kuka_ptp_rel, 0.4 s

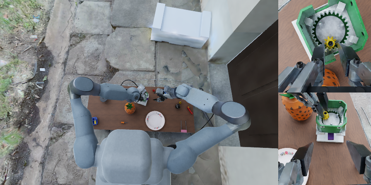R joints 58 39 -124 106 69 -4 -28, 425 -146 352, 11 56 -82, 98 -18 0, 54. L joints -36 -75 100 -100 -136 24 -34, 436 -36 270, 20 -18 -96, -65 -76 1, 20. Camera 70 -38 1529, 31 1 -95, 3 -100 0

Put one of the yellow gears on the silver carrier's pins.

R: GRIP(54.8)
L: PTP_REL {A1 -2.87, A2 1.54, A3 -0.85, A4 -2.97, A5 -1.88, A6 0.99, A7 -1.09}
L: GRIP(21.1)
